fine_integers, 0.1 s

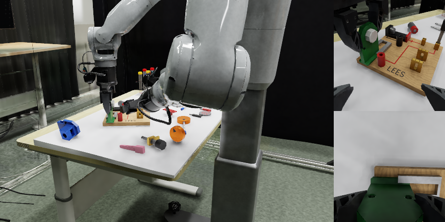R 472 -63 63, -1 1 -100, 49 -87 -1, 56. L 333 -31 89, 76 -42 -49, -49 -87 -1, 79. Camera -139 736 389, 41 -85 -32, -90 -43 0
47193,-6300,6345,-30274,-7851,24,5598,33291,-3086,8872,24362,-6520,14250,7877

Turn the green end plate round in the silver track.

47412,-6751,6340,-30320,-7885,29,1468,33305,-3094,8871,24359,-6515,14239,7880
